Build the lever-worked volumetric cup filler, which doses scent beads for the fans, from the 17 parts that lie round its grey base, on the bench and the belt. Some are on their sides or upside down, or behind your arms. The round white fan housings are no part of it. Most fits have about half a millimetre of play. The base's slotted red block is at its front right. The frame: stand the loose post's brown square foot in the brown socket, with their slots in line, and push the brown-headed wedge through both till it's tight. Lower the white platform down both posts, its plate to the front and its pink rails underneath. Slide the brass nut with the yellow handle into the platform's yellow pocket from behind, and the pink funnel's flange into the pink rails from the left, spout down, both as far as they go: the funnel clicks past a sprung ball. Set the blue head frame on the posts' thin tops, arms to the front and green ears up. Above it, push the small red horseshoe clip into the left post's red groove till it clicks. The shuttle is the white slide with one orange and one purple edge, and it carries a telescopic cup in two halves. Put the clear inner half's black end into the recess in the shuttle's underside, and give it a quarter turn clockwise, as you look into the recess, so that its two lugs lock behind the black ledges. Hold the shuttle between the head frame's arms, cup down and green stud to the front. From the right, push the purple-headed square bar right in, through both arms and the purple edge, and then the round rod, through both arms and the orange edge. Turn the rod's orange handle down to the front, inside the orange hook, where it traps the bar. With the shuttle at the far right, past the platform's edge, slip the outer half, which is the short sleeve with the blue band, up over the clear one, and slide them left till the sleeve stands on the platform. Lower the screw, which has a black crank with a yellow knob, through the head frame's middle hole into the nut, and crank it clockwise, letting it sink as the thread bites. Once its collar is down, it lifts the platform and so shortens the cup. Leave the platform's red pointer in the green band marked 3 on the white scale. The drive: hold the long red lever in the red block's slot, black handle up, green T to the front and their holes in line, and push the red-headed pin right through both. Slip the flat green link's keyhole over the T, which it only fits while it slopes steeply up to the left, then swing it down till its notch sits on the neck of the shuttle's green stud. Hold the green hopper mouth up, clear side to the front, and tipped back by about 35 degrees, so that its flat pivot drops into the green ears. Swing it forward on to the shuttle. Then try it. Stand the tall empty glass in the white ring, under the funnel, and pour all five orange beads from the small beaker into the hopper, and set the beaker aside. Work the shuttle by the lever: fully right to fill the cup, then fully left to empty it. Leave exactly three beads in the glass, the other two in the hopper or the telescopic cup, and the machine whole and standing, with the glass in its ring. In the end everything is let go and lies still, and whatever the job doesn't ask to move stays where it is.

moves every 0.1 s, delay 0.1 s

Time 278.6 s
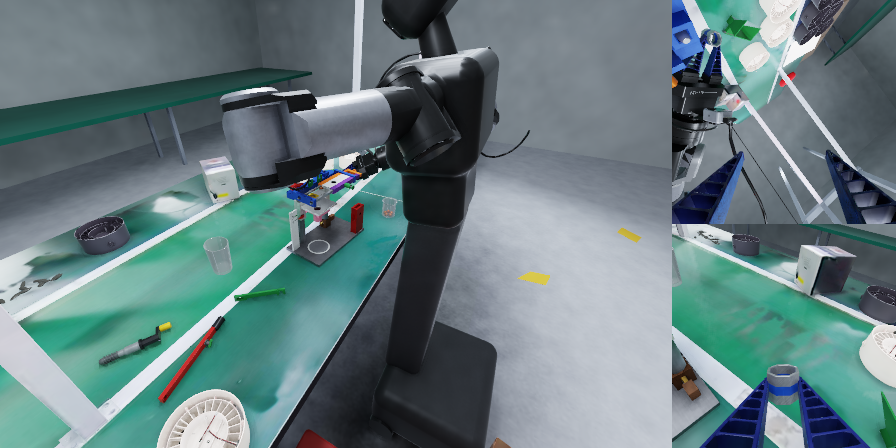C534 R501625520406534497491484598028e628570526 L489570485506532594423441525077e474534353

R505496473497497510490 L507519474504501503500
R505497476496497509490 L507519475503501502500
R504496474496497510490 L508521474503500501500
R504497473496496510490 L509522473502500500500
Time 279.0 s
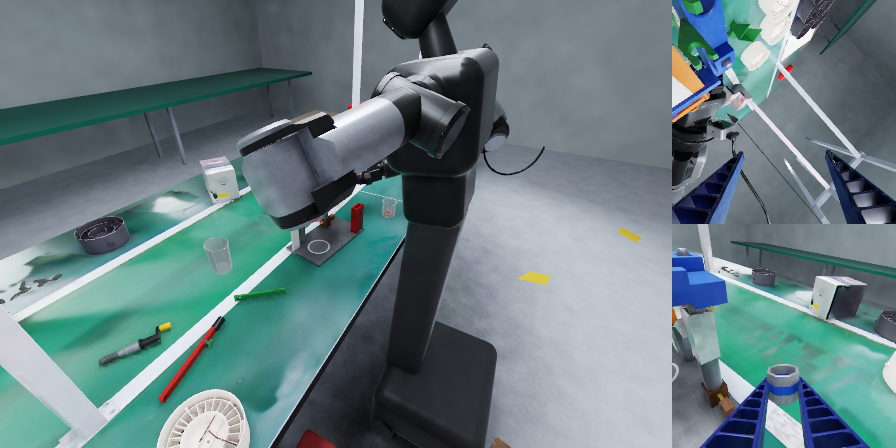C534 R503623508402518490487487598028e632577511 L492577475506526596427435522077e484542342

R503499485497498505490 L506513483
R503499485497498505490 L505514484501500500500
R502496475497496508490 L508519478
R503498471496495508490 L508524474e516495488
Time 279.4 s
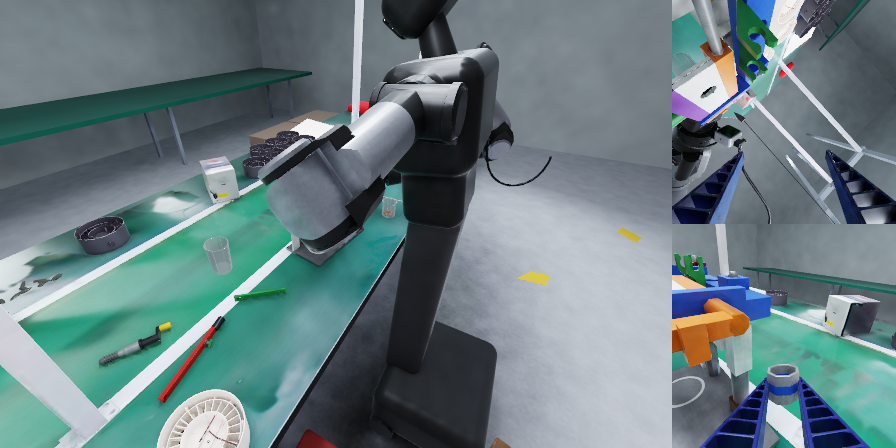C534 R504621498401506484483490598028e632581501 L495584466507524597428434522077e492545336

R503500482497497505490 L505515484e506492495
R502500483496497505490 L506517483
R502498475495496507490 L508521478501500499500
R501498471495495507490 L508525474
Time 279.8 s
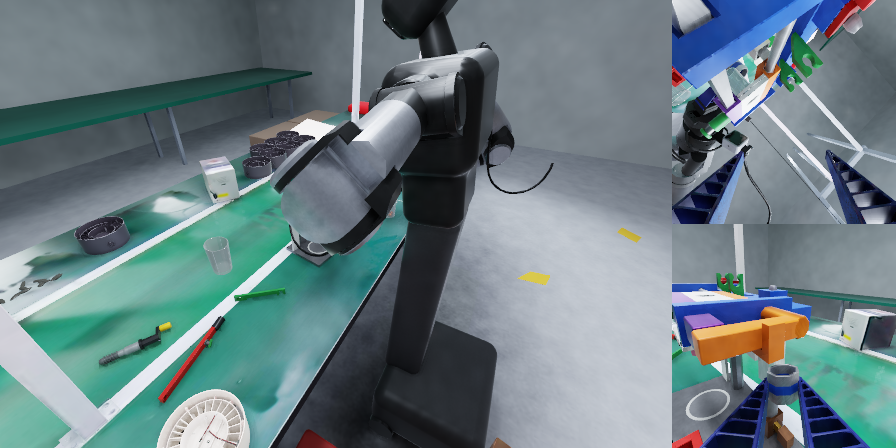C534 R505620486403494477477494597028e630584495 L498593457507523597428434521077e498543332

R501499483497497504490 L505517484
R499499486498497504490 L505517484500499498500e501497499
R498498482497497505490 L507519480e501497499
R497499481497497505490 L506523479499499498500
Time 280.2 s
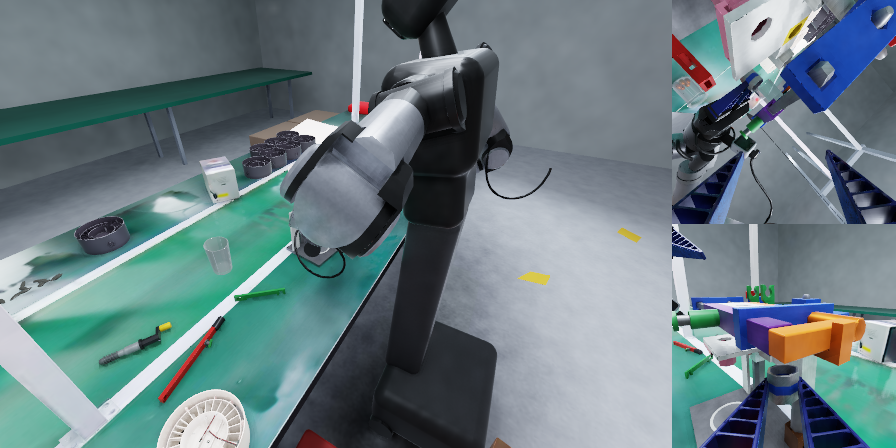C534 R505620479405487473473496596028e628587492 L500599450506523597427435520077e501543330

R498499486498497504490 L505517484
R495498488498498503490 L503508492
R492498488498498503490 L501502498
R492497489498498503490
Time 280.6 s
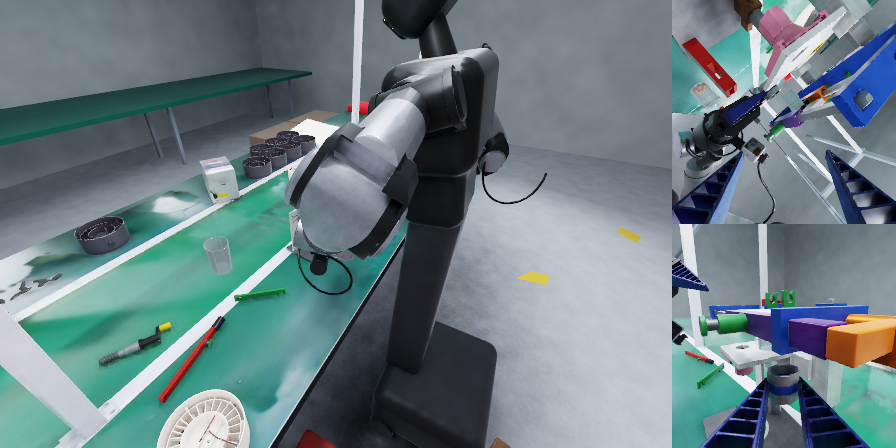C534 R503619472407480469469498595028e624589490 L502605444506524597426436520077e502543329

R495498494
R495498496 Le495498502
R494499497 Le494498503
R493498498
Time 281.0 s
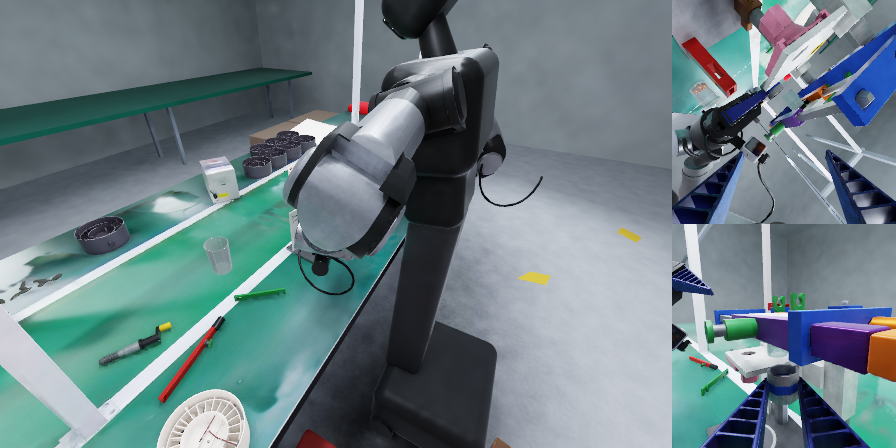C534 R501618469407478469468499595028e622591489 L502605444506523597426436520077e501543330

R494498498
R494498498
R494497498
R495497499
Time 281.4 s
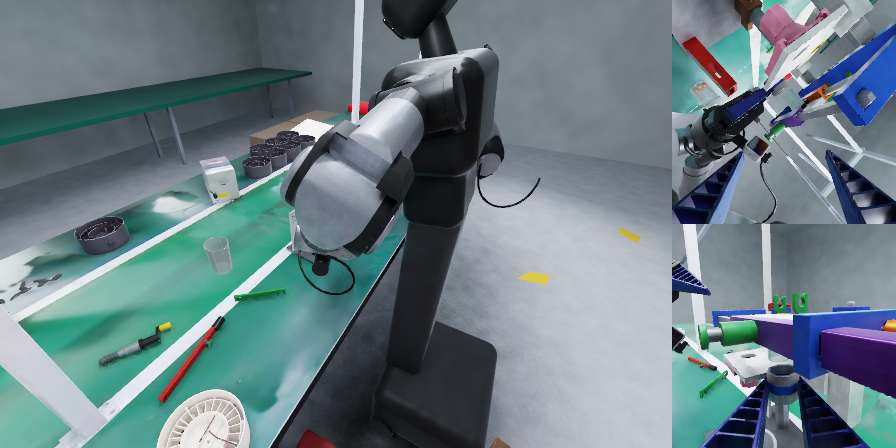C534 R499618468407479469468498595028e621592489 L502605444506523597426436520077e501543330

R497498499
hold
hold
hold
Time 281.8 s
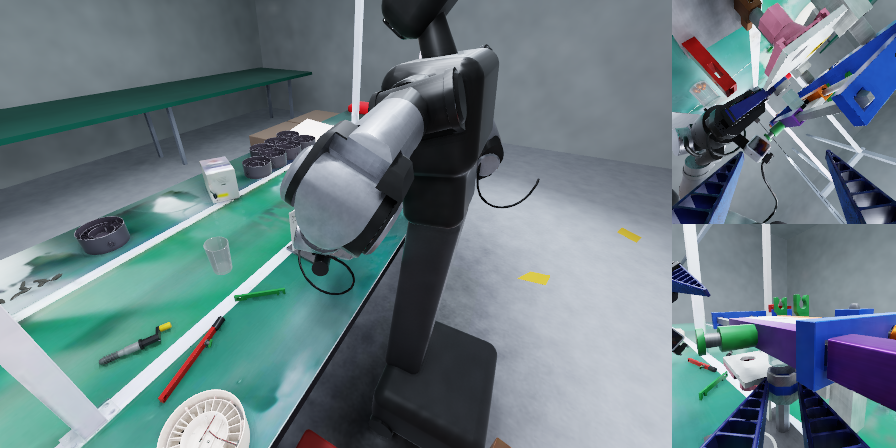C534 R498618468407478469468498595028e620592488 L502605444506523597426436520077e501543330

hold
R499498499
R499497497500501501490
R499498498
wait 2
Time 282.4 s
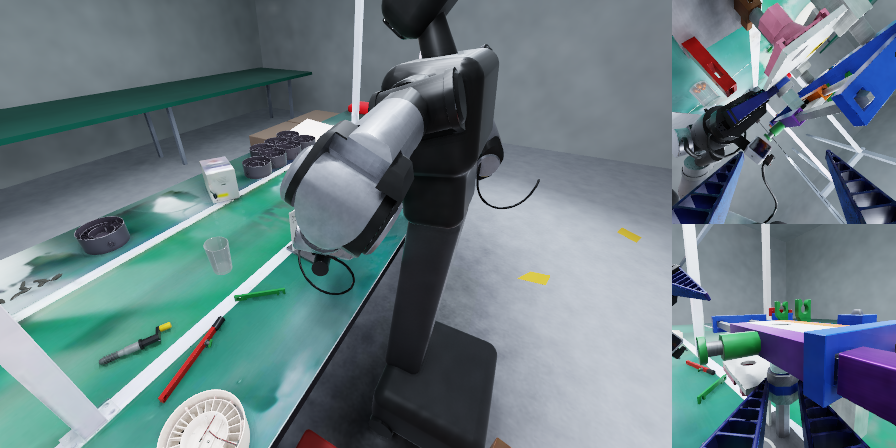C534 R497617467407477470469498595028e620592487 L502605444506523597426436520077e501543330

hold
R501499500
R501497500
R501496500
R501497500
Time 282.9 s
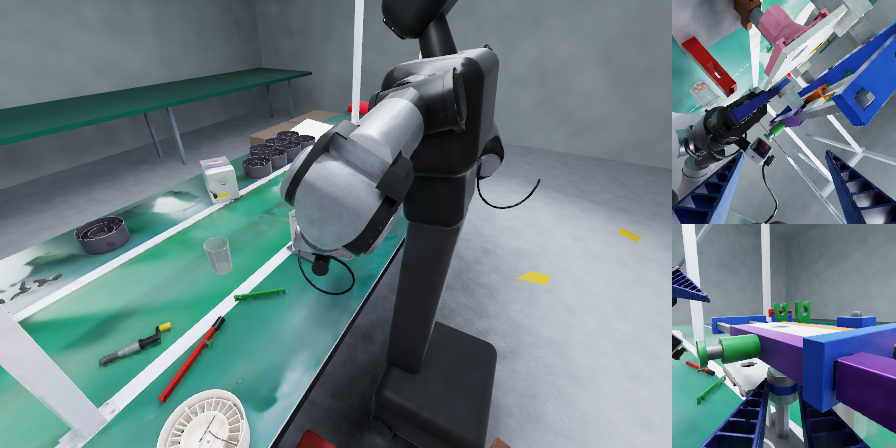C534 R497616467407477470469498595028e620592488 L502605444506523597426436520077e501543330

R500497500
R500496500
R501496500
R501496500
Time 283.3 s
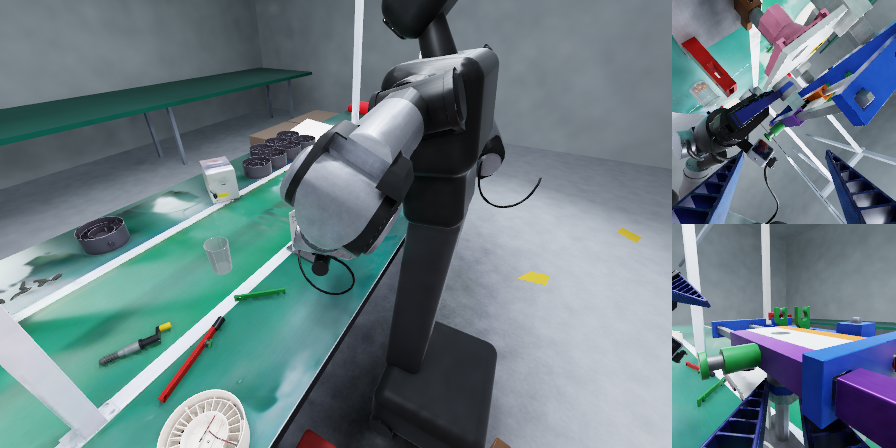C534 R497615467407477470469498595028e621591488 L502605444506523597426436520077e501543330

R501498500
Re501499506
Re501499505
hold
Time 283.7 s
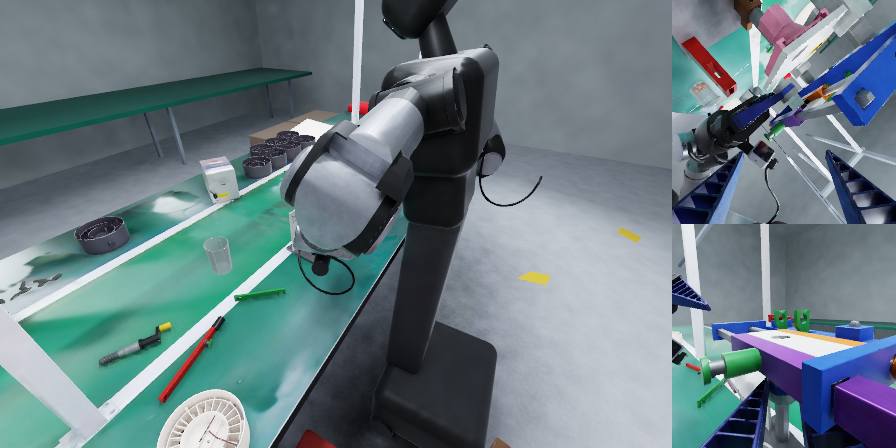C534 R498614468407478470469498595028e622591489 L502605444506523597426436520077e501543330

hold
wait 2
R498499498
R497499496
R497499496
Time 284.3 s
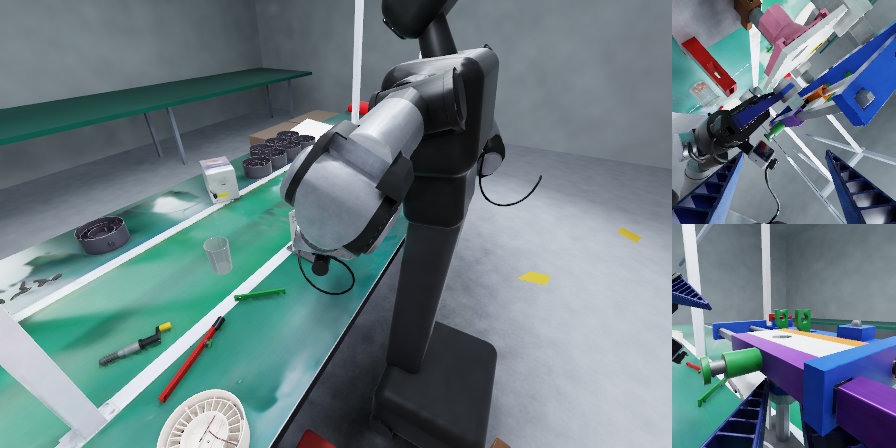C534 R497614467407478470469498595028e621591489 L502605444506523597426436520077e501543330

R497499496
R496500495
R496500495
R496500495
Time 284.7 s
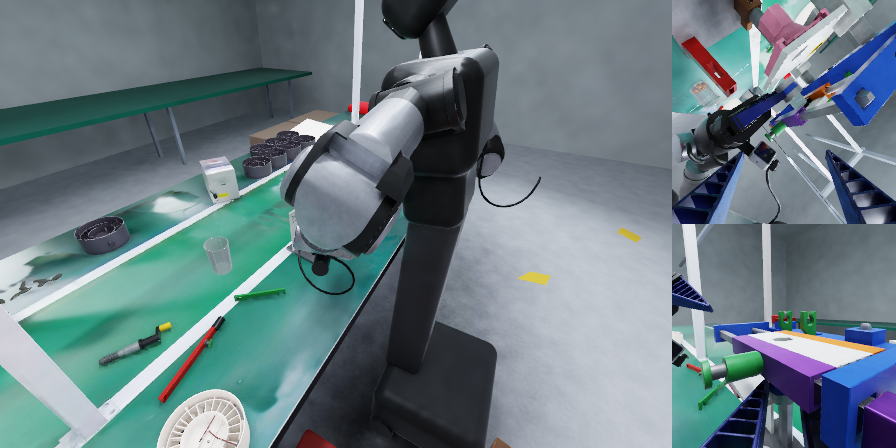C534 R496613465407477470469498595028e620592488 L502605444506523597426436520077e501543330

R496501495
R497501496
R497501496
R496501495
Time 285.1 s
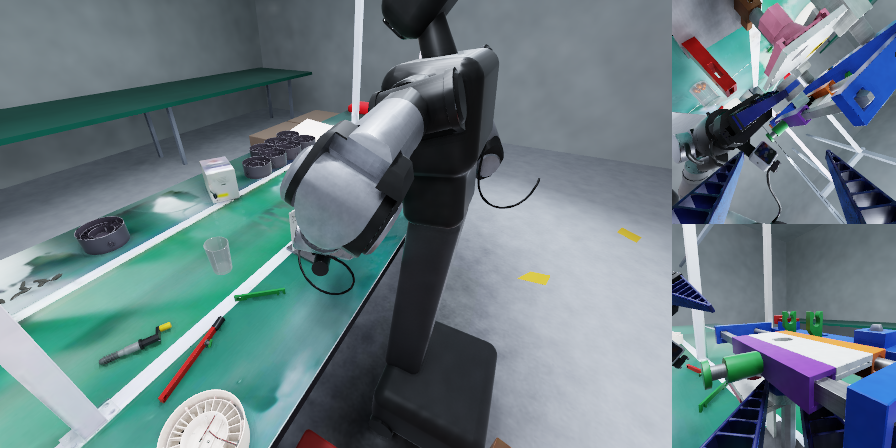C534 R495614464407477470469498595028e619592488 L502605444506523597426436520077e501543330

R496500495e497501504
R497500495e497501504
R497501495
R497501496
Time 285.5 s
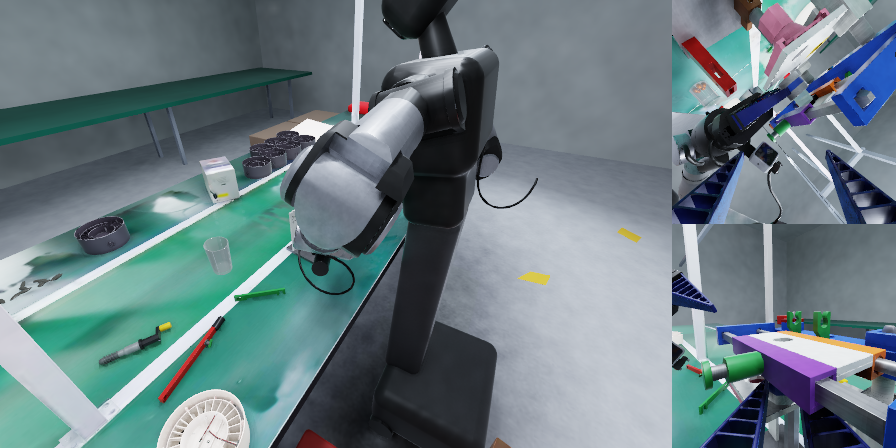C534 R493613462407478470469498595028e618593488 L502605444506523597426436520077e501543330

R497502496
R497504496
R498503497
hold
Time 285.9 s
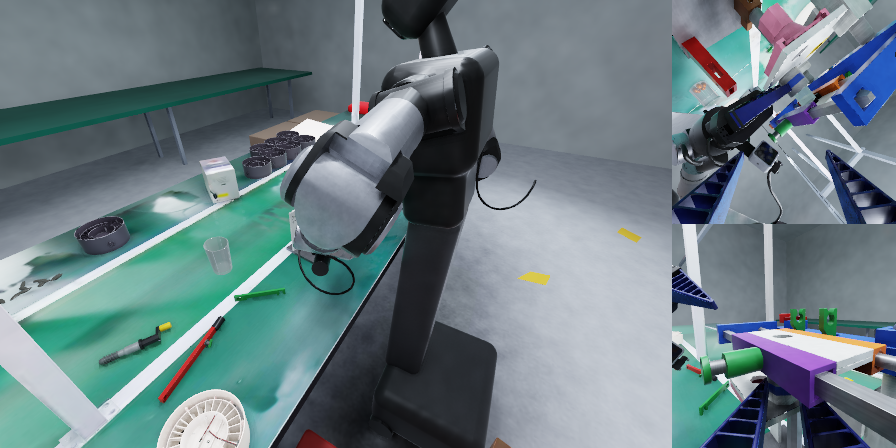C534 R492614460407478470469498595028e617593487 L502605444506523597426436520077e501543330

hold
hold
R500500500500500500514
R500500500500500500506
hold
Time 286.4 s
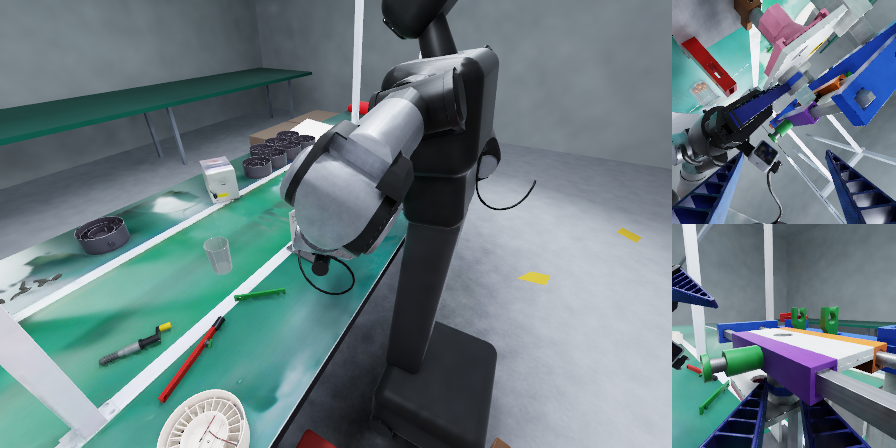C534 R492614460407478470469498595032e617594487 L502605444506523597426436520077e501543330

hold
hold
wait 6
R508501503 L493502487497495502500
R516502505 L485504474495490504500
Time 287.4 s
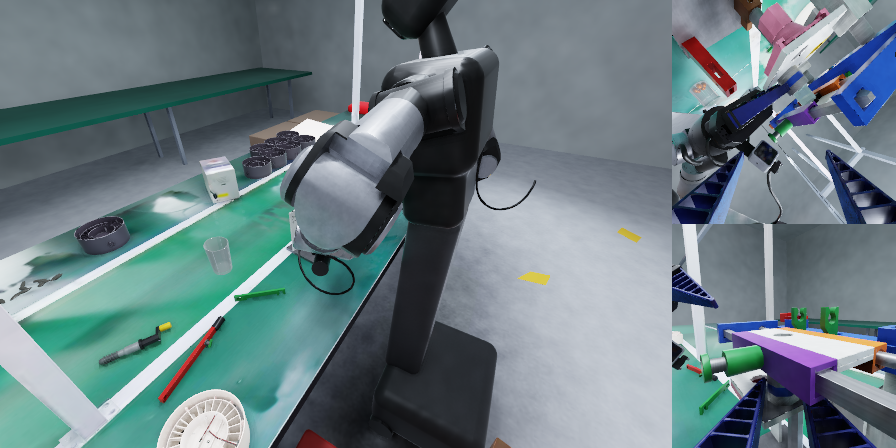C534 R493614460408477469469498595034e617593487 L501605443504524597426435519077e501542330

R517504507 L487504473495490503500
R517503507 L485505474494491503495
R518502508 L482507473493491504495
R518503508 L482508475493492504495
